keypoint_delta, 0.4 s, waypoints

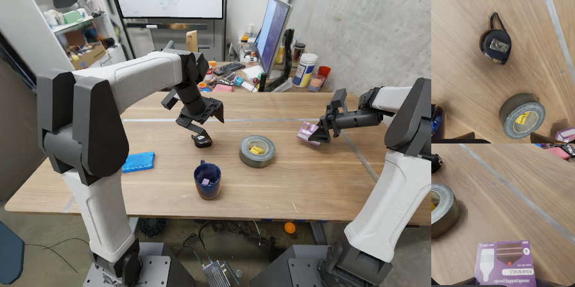R 385 481 501, -66 58 48, 60 2 80, 67. L -4 388 432, 24 94 23, 55 -33 77, 74. Camera 545, -1 73 69, 100 1 0

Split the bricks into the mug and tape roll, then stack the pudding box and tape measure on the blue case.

R346446476533509535485504469
